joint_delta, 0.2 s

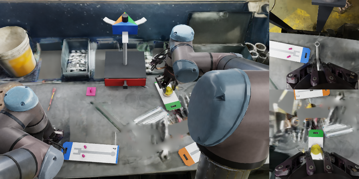R joints 89 -64 102 -127 -90 -17, 596 -190 47, 0 0 -100, -28 96 0, 40. L joints 63 -95 143 -137 -90 -34, 346 282 34, 0 0 -100, -13 99 0, 11. Camera 5 3 847, 59 -4 -81, -3 -100 3

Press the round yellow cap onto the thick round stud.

R500493497510500500501 L500500500500500500490
